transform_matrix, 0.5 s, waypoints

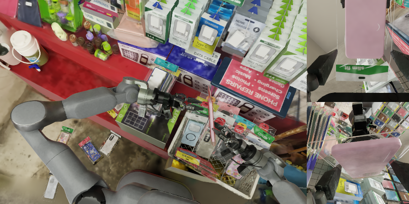R 380 -110 563, 31 92 24, -59 -1 81, 82. L 431 -45 605, 7 -100 4, 59 1 -81, 88. Camera 137 60 1392, 31 9 -95, 29 -96 0
right matrix: -0.745 -0.592 0.307 0.380 0.390 -0.014 0.921 -0.110 -0.540 0.806 0.241 0.563; gripper: 0.082
left matrix: -0.806 0.587 0.070 0.431 -0.081 0.008 -0.997 -0.045 -0.586 -0.809 0.041 0.605; gripper: 0.088

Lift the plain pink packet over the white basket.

right matrix: -0.745 -0.592 0.308 0.380 0.391 -0.013 0.920 -0.110 -0.540 0.806 0.241 0.563; gripper: 0.040
left matrix: -0.805 0.588 0.073 0.440 -0.084 0.010 -0.996 -0.067 -0.587 -0.809 0.041 0.611
